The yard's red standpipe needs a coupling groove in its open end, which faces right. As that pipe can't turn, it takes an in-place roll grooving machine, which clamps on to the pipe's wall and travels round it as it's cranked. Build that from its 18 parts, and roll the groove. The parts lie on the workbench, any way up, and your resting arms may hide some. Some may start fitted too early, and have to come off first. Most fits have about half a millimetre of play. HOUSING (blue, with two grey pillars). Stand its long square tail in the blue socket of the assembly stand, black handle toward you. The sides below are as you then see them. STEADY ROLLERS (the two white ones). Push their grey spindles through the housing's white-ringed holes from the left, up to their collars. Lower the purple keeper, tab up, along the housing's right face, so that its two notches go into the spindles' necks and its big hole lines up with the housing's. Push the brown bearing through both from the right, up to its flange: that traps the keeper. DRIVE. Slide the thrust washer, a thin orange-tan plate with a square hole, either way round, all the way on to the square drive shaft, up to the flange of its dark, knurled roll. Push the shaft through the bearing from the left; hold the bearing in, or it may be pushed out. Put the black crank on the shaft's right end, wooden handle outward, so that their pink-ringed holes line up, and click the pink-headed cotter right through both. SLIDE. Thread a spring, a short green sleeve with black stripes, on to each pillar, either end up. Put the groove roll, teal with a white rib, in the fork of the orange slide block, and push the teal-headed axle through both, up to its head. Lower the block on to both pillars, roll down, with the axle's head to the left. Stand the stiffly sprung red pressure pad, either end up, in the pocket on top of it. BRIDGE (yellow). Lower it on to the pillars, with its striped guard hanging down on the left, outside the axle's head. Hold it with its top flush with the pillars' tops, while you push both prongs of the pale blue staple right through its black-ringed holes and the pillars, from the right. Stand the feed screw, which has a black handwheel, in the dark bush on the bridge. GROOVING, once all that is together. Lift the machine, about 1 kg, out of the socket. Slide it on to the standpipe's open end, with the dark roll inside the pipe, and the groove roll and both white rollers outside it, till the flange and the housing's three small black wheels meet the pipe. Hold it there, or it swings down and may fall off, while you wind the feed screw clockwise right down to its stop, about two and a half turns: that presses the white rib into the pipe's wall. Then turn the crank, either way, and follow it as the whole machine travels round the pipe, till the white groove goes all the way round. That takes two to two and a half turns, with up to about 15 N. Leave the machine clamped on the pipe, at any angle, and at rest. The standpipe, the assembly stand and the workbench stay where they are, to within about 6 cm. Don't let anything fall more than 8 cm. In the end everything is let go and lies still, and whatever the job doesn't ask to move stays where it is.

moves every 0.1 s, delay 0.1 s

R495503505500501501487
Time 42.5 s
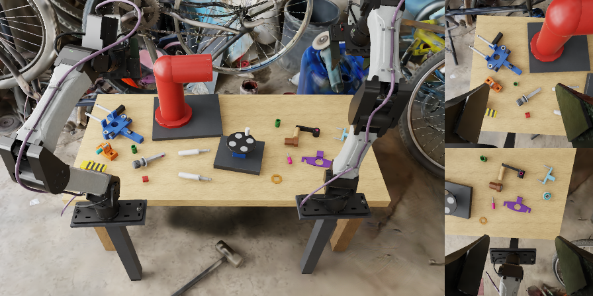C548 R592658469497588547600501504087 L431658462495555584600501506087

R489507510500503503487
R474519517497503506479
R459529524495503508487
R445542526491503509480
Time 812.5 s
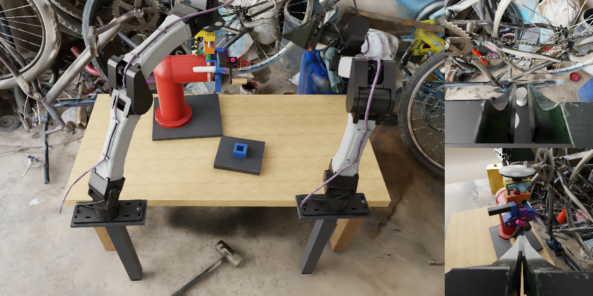C548 R549646496407483532532500595000 L488642525489518598599501511015

R502495501502502501500 L504500502
L504500502
R500502501 L503500502
R500502500 L503500502
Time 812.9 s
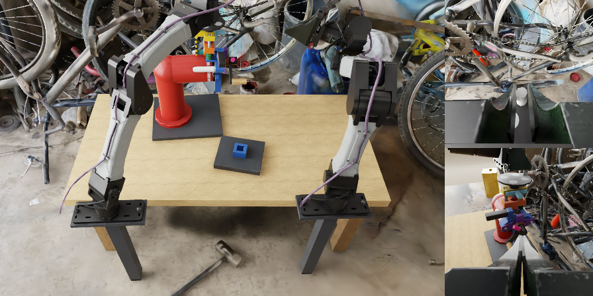C548 R549645497407482533534499594000 L488642525489518598599501511015

R500502500 L504500502
R500502500 L503500502
L503500502
L503500502
L503500502
L503500502
L503500502
R494507506496500500500 L503500502
R488512512493499499500 L503500502
R473518520491498497500 L503500502
R459521527491496496500 L503500502
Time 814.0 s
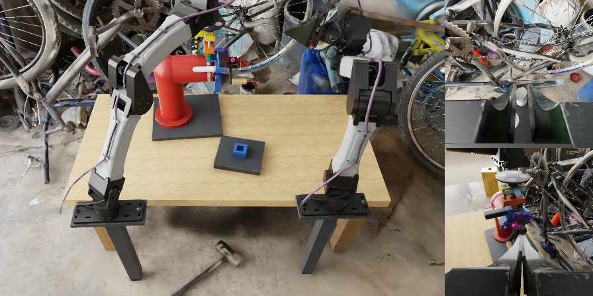C548 R546648499407485533533503594000 L488642525488518598599501512015

R445523532492494494500 L503500502
R440528535493493492500 L503500502
R439530532494492490500 L503500502
R438529528496492489500 L503500502
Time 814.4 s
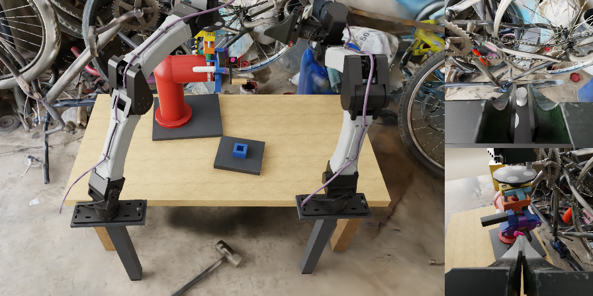C548 R528653507403493524524506597000 L488642525488518598599501512015

R444523522499492490500 L503500502
R448518518501492492500 L503500502
R458512513503494495500 L503500502
R464507509504496497500 L503500502
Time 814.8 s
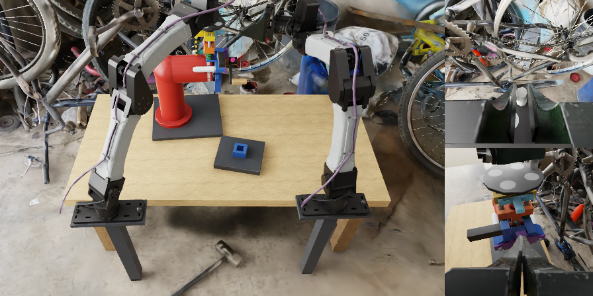C548 R513656511402500517517503598000 L488642525488518598599501512015

R472504505504497499500 L503500502
R475500503504497500500 L503500502
R482501503503498500500 L503500502
R486502503502498500500 L503500502
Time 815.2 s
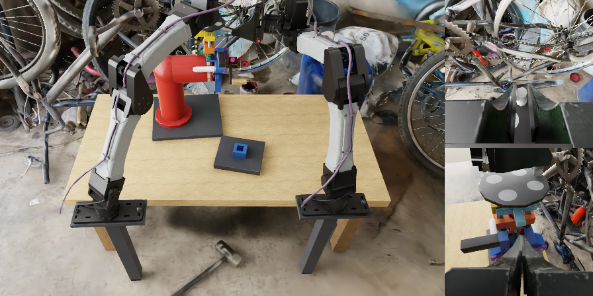C548 R509656512401500517517501599000 L488642525488518598599501512015

R489503503 L503500502
R489503503502497500500 L503500502
R489503503502497500500 L503500502
R489503502502497500500 L503500502
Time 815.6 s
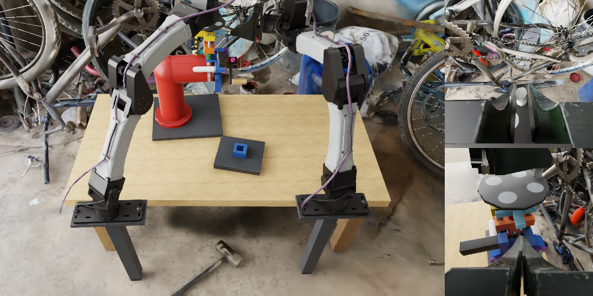C548 R508656512401500517517501599000 L488642525488518598599501512015

R490503501 L503500502
R494501499 L503500502
R497498500 L503500502
R500498499 L503500502
